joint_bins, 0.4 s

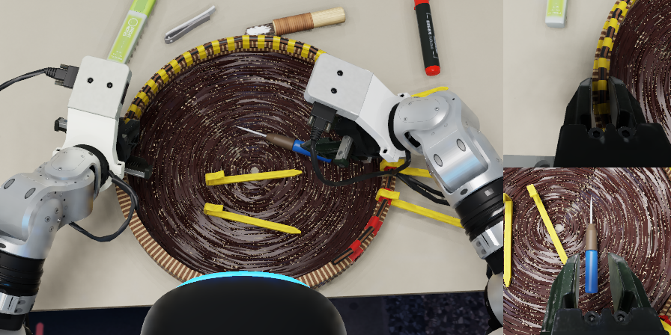R joints -52 -41 38 18 25 31 53, 350 -61 57, 22 71 -67, 95 -32 -2, 25. L joints -33 39 -11 -6 -58 63 18, 366 152 46, 71 -18 -68, -25 -97 0, 14. Camera -2 0 864, 36 1 -93, 1 -100 -1

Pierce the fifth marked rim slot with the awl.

131 136 130 138 123 120 125 78 128 127 128 127 128 130 131 0
